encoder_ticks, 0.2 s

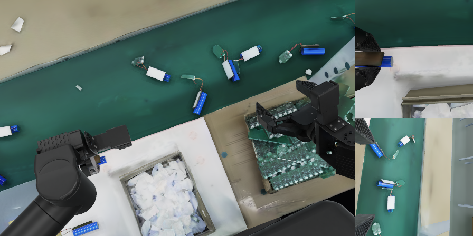R joints 26 -22 -16 -159 -57 71 -28, 368 -213 211, 79 16 -60, 17 -98 -3, 108. L joints -47 60 -72 -122 -21 58 -77, 375 266 80, 1 0 -100, -100 1 -1, 27. Camera 192 94 1030, 22 -8 -97, -33 -94 0
2347,1802,1862,243,1397,2858,1735,108,1509,2730,1233,662,1806,2707,1177,27

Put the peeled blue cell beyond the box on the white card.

2347,1802,1862,243,1397,2858,1735,108,1547,2804,1259,618,1840,2684,1215,8
